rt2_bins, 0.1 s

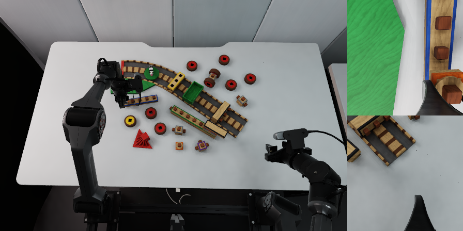R 198 -313 171, 56 10 -82, 16 -99 -1, 53. L 427 262 52, 0 0 -100, -98 -19 0, 30. Camera -5 37 954, 37 1 -93, 2 -100 0

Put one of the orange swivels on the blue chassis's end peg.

0 128 128 128 128 128 128 119 127 128 125 128 128 128 217
